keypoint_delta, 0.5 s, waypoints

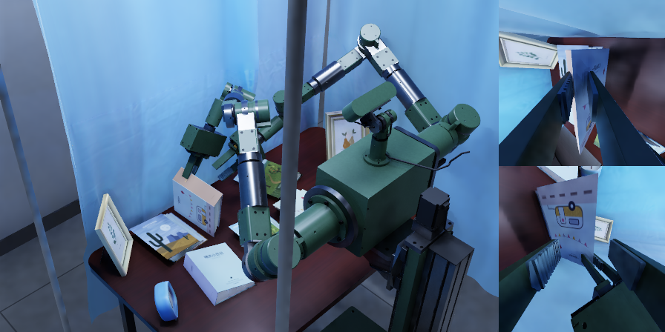R -89 1329 1613, -75 36 -56, -24 -93 -28, 60. L -187 1340 1610, -41 78 -47, 51 62 59, 16. Camera 1496, 0 63 78, 100 0 0

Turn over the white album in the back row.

R458516461495493499498500504 L502510503492489488509508507
